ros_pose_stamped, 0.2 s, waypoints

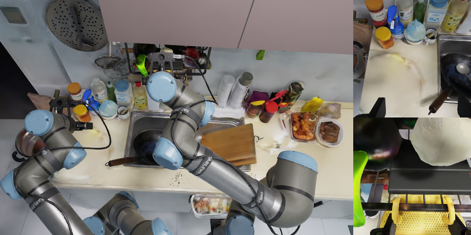R 482 15 614, 72 -2 -69, 0 -100 4, 67. L 377 365 426, 47 -2 -88, 1 -100 3, 88. Camera -117 6 1314, 52 -4 -85, -1 -100 4
right_pose: {position: {x: 0.4825, y: 0.0147, z: 0.6141}, orientation: {x: 0.920, y: 0.009, z: 0.391, w: 0.016}}
right_gripper: {position: 0.0675}
left_pose: {position: {x: 0.3765, y: 0.3654, z: 0.4256}, orientation: {x: 0.970, y: 0.006, z: 0.242, w: 0.013}}
left_gripper: {position: 0.0876}

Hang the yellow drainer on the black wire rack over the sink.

right_pose: {position: {x: 0.4830, y: 0.0143, z: 0.6109}, orientation: {x: 0.913, y: 0.008, z: 0.408, w: 0.015}}
right_gripper: {position: 0.0275}
